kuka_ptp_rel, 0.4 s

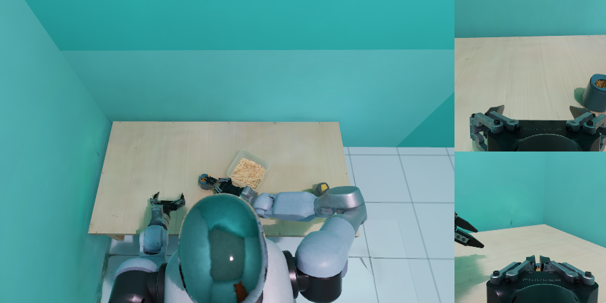R joints -16 54 -73 80 49 33 12, 458 61 101, 56 81 -18, 82 -57 1, 8. L joints 87 -80 -31 -115 -5 30 4, 413 222 95, 79 -9 -60, -14 -99 -2, 104. Camera -42 -8 1335, 45 -3 -89, -10 -100 -2

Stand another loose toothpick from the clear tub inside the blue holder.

R: PTP_REL {A1 -0.60, A2 -9.14, A3 1.78, A4 10.54, A5 -2.59, A6 -1.70, A7 0.67}
R: GRIP(79.4)
